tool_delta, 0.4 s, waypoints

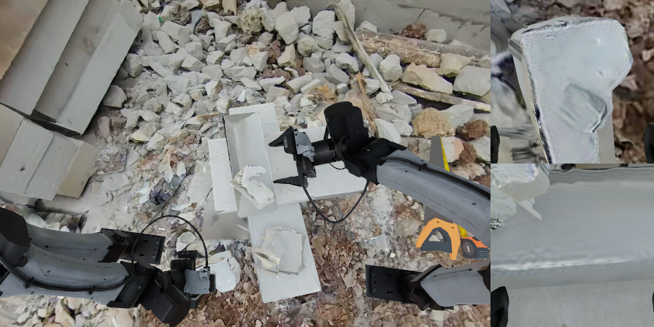R 41 553 194, -92 39 -6, -9 -5 100, 97. L -187 741 -93, 42 91 3, 7 0 -100, 98. Camera 822, -7 94 33, 100 7 0

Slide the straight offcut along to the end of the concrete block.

R501501502500500499501 L499499505501500500500
